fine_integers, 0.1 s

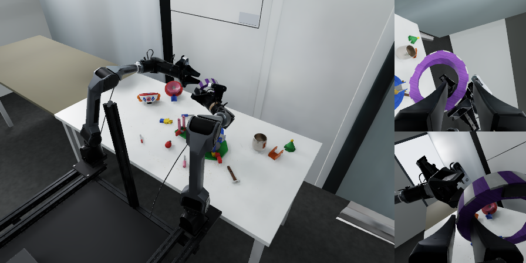R 390 -33 332, 43 90 6, 81 -36 -47, 19. L 429 10 367, 21 -97 -11, -23 -16 96, 37. Camera -458 -636 948, 63 45 -63, 59 -81 1
39028,-3257,33166,-15589,-5172,-12058,1856,42883,967,36671,16934,-433,3564,3678

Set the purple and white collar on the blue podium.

38951,-3170,32791,-15670,-5152,-11957,512,42885,953,36678,16936,-430,3563,3680
